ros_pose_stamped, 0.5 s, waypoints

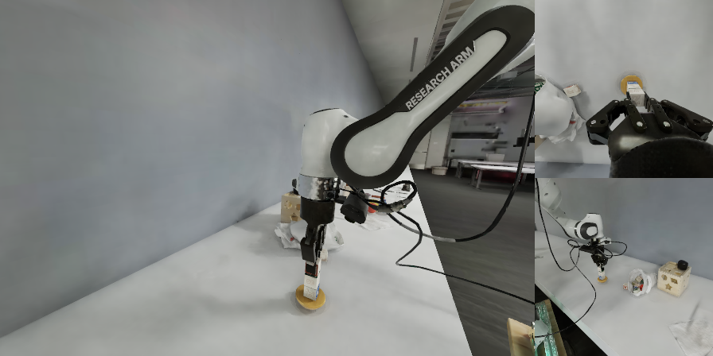R 452 166 105, 0 1 -100, -34 94 0, 30. Camera 222 522 391, 73 -65 -19, -66 -75 2
pose: {position: {x: 0.4520, y: 0.1663, z: 0.1052}, orientation: {x: -0.171, y: 0.985, z: 0.003, w: 0.003}}
gripper: {position: 0.0304}

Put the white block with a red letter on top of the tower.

pose: {position: {x: 0.4519, y: 0.1665, z: 0.1023}, orientation: {x: -0.172, y: 0.985, z: 0.002, w: 0.003}}
gripper: {position: 0.0559}
